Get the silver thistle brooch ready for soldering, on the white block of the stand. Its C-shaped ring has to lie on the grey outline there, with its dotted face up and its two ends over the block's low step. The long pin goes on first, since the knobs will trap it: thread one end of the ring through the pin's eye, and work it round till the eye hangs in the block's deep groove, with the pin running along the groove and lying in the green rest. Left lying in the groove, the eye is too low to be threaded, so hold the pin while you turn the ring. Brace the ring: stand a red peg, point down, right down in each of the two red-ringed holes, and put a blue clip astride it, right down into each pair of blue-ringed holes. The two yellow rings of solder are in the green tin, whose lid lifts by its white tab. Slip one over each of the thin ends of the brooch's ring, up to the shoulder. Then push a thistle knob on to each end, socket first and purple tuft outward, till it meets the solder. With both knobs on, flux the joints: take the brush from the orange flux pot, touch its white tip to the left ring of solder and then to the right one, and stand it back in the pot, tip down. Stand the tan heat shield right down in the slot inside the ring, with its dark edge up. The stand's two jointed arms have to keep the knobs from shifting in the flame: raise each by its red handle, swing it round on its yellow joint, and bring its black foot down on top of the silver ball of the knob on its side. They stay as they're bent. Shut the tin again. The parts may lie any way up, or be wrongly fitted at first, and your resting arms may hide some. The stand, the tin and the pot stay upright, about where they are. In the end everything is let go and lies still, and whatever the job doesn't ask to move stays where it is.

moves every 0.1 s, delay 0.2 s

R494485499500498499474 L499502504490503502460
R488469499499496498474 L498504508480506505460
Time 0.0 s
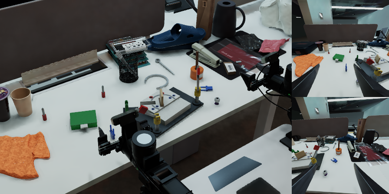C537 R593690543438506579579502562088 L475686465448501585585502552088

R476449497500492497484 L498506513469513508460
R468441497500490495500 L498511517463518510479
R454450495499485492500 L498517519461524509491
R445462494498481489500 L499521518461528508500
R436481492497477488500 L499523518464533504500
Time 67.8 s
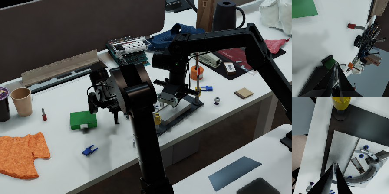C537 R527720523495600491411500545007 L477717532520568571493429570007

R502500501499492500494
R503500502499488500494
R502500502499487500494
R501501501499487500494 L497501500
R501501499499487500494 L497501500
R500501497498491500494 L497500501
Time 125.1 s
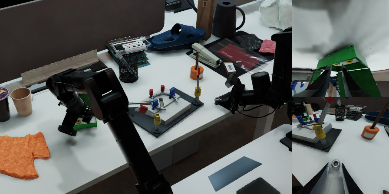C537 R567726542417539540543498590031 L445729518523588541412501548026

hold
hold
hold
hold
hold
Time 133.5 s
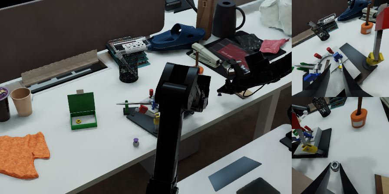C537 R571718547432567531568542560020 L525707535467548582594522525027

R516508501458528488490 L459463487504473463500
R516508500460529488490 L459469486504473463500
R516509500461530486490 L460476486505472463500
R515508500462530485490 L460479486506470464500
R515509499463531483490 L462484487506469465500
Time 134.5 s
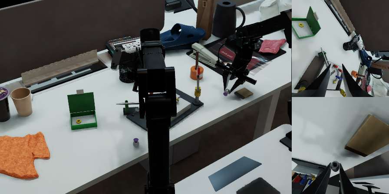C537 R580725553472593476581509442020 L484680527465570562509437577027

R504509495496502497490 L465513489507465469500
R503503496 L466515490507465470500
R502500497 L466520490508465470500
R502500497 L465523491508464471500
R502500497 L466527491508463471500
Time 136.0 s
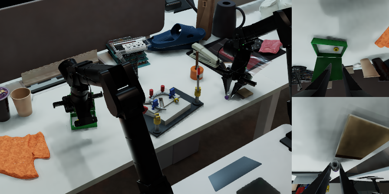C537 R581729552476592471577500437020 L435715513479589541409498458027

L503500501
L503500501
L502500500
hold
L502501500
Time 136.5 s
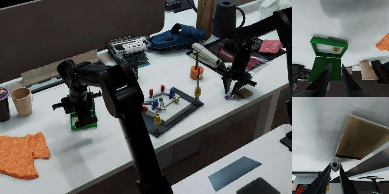C537 R581729552476592471577500437020 L435715513479588542410499457027

hold
hold
hold
R500500500500500500514 L501501501500502500500
R500500500500500500513 L501501502500504500500
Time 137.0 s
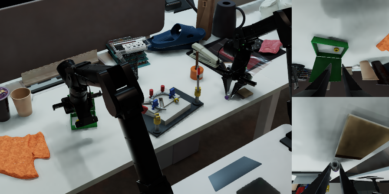C537 R581729552475592471577500437020 L435715513480589542410500457027

R499497500503500498509 L500510503500504501500
R498494501506500496500 L499518503500503501500
R499494503516500488500 L499523503
R500496504524501481500 L498524504
R500498506529502478500 L498522505
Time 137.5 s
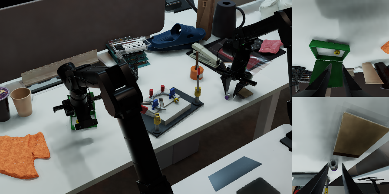C537 R582728551483596477578499438031 L436721514482589542408500460027

R500500508529503478500 L498523504
R501502508523503484500 L498514503
R501504508516502489500 L499505502
R500501507509502495500
R500500506505502498500
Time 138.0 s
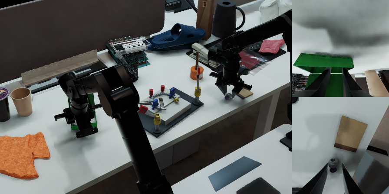C537 R582729551512598512578498438031 L435729515481589542408500460027

R499500504
R499500503
R499500503
R499500504
R499500503
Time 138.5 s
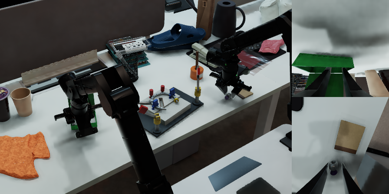C537 R583729552514598515577499437031 L435729515481588543408500460027

hold
hold
hold
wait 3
R500500500500500500479 L500500500500500500483
R500500500500500500479 L500500500500500500483
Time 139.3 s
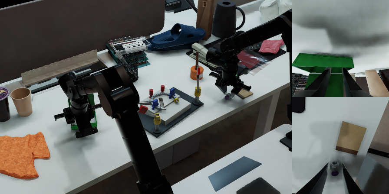C537 R582729553514598516577499436031 L435729516481588543408500460027

R500500500500500500488 L499500499499500500489
R500500500500500500492 L499500499499499500492
R500500500500500500491 L499500499499499500492
R500500500500500500491 L499500499500500500492
hold
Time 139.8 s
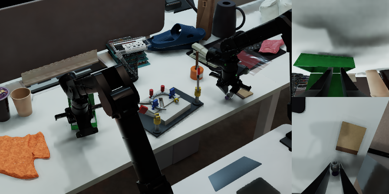C537 R582729553514598516577499436020 L435729516482589543408500461018

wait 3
R499490500
R498480500500500501490
R489463498498500506490
R481452497495500510490
R471443495493499515490 L500491500
R467440492491498517490 L500481500
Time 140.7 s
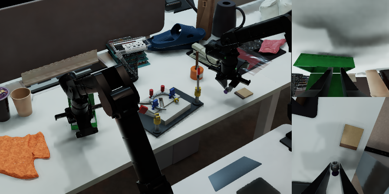C537 R578717554508598516577504436020 L435729516482589543408500461018

R463439491490498519490 L506469501498502501490
R460440491489497520490 L511461503496504504490
R456445491487496521490 L530456502488511508490
R452448491487495523490 L545454501481517510490
R445455491486494526490 L558459500475524514490
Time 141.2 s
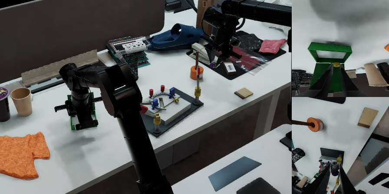C537 R558688554477597504575521438020 L439717516480591537406493466018

R439460491485492529490 L562467497471527517490
R431476491483489532490 L563478495470529520490
R427487492483486534490 L562485494470530522490
R426506494485485533490 L558489495472531524490
R429517495487484533490 L556490496473531525490
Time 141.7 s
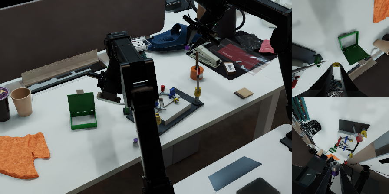C537 R530674552440577480570538439020 L469702518465593510408464518018

R438528495489485529490 L553494498476531526490
R446534496491486526490 L552497498477532527490
R467531497495490518490 L551500500479533529490
R485528497498494511490 L551502502481533529490
R496518498499497507490 L551510503483534530490
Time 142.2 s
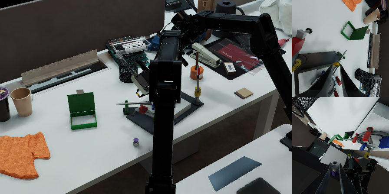C537 R504692551423547456564552443020 L497701520434575505451452573018

R497514499499498506490 L550517504484534531490
R498505499499498505490 L540525505489527525490
R499497499499498504490 L530530506493521520490
R500493498499498504490 L512523506497511512490
R500493498499498503490 L503516505500505506490
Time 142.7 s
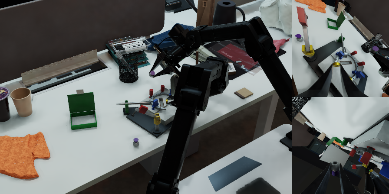C537 R503700551422544456562554444020 L520712521417549526508464593018

R500493498499498503490 L499509504501502503490
R500492498499498503490 L499510503501502503490
R500494498500498503490 L497506502500502503490
R500495499 L495501502500502503490
R500497500 L497498502
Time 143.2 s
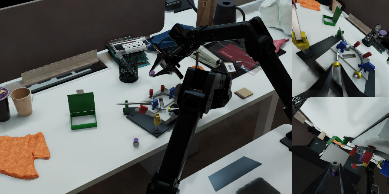C537 R503699550422542454562555444020 L521720521416546529514466593018

R500498500 L499499501
R500498500 L499499501
L500498500
hold
hold
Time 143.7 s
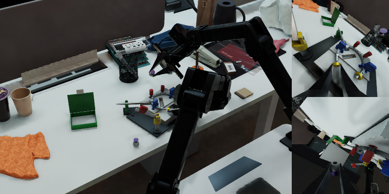C537 R503699550422542454562556445020 L520720522416544531516466593018

hold
hold
hold
hold
hold
L499499500501500500490
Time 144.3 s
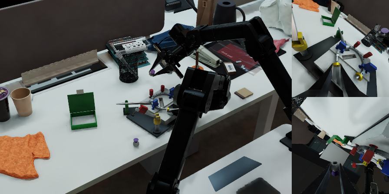C537 R503699550421542454562556445020 L520720522416545530515466593018

L499499500501501499490
hold
hold
L499500500
L498500500
L497500500
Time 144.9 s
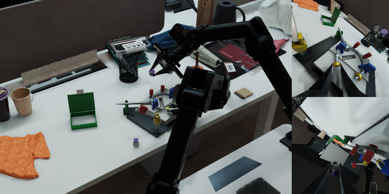C537 R503699550421542454562556445020 L520719522416545531515465592018

L497499501
L498499501
L498499501
L497499501
L497499501
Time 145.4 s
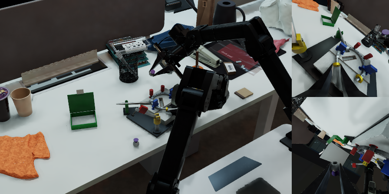C537 R503699550421542454562556445020 L519719522416545531515465592018

L495499501
L493499501
L492499502
L491499502
L495499501
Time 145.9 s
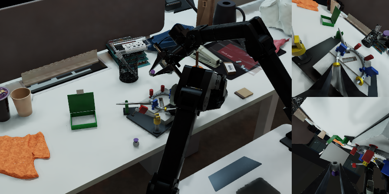C537 R503699550421542454562556445020 L516719522417546531515465592018

L498499501
hold
hold
L500499500500500501514
L500499500500500501510
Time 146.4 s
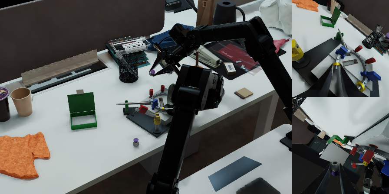C537 R503699550421542454562556445020 L515720522416546531515465593018

L500499500500500501506
hold
hold
hold
R503485495506498499490
R505469491513495499490
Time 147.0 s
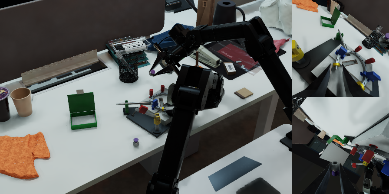C537 R503699550421542454562556445020 L515719522416545531515466593027

R509465482527488498490 L500488499
R514473474538483497490 L499475498499500499500
R518492471542478494490 L495462482493501494500
R518501473543475494490 L491457467487502489500
R518510475541472493490 L487458453481507483500
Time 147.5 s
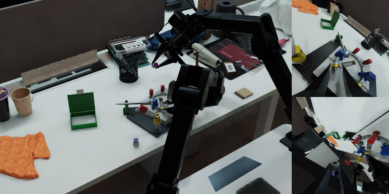C537 R507685541431560460570570485020 L514712521417547530515467593027

R518513476540471492490 L484462445478512480500
R518518477539468492490 L481470443480523478500
R518520479538467491490 L480478444483533478500
R517527480536465490490 L481497456490542484500
R517531481534464489490 L483511467498548490500
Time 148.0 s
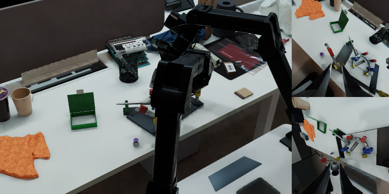C537 R514690527453585477564551558020 L506694494442576529531488594027

R516540482532464488490 L485529482506550500500
R514546484531464488490 L486535494513551507500
R509547490523473491490 L488543505517548515500
R504544495517481494490 L489545512521545521500
R499535502510491498490 L493535516520535520500
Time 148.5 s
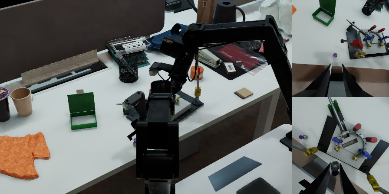C537 R523710516476597498522508597020 L496711479474575560584487553027

R497529506506497499490 L495520518519527518500
R495519505 L499500518515517511500
R496510505 L501490513511509506500
R498505504 L502487510508504502500
R500503504 L503493505504503501500
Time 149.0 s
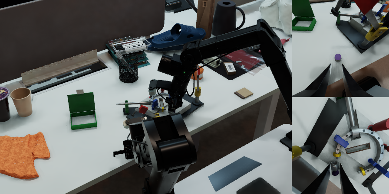C537 R522720516476597502514502599020 L492724481483559579598500521027

R501504503 L503494505504503500500
R501505503 L503494505503503500500
R502504503 L502495504503502500500
R502503502 L501497502
R501502501 L501498502
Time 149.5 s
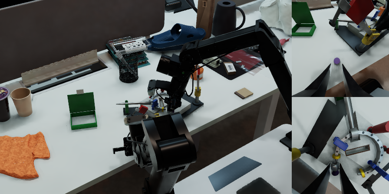C537 R521720517476597503514500599020 L493723482485557581598500519027

hold
hold
hold
hold
R500500501 L500499500500499500505
